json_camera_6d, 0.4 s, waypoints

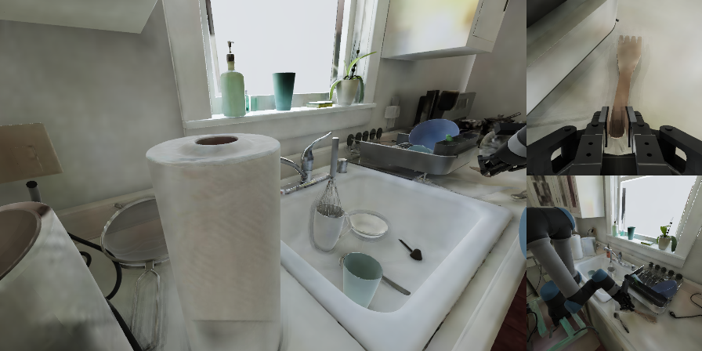R 770 -16 716, 30 43 86, 92 10 -37, 15. Camera 521, -2 -93 -38
{"arm": {"position": [0.770, -0.016, 0.716], "rotation": [0.242, -0.900, 0.363, 0.924, 0.100, -0.369], "gripper": 0.015}}

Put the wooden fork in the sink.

{"arm": {"position": [0.649, 0.007, 0.609], "rotation": [0.401, -0.905, 0.140, 0.801, 0.272, -0.533], "gripper": 0.000}}
